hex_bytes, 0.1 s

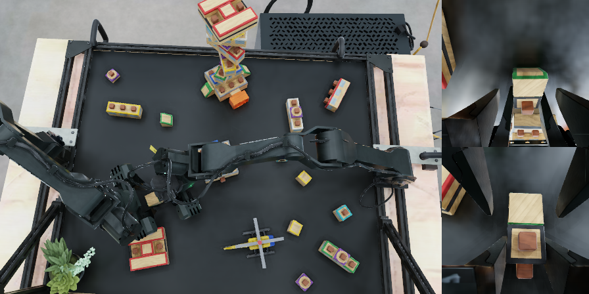R -157 940 141, -57 77 -28, -45 -1 89, 31. L -186 916 126, 45 86 22, -42 0 91, 56. Camera 959, 0 96 28, 100 0 0

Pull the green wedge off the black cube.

800800800800800800FFF81280381C800800800468
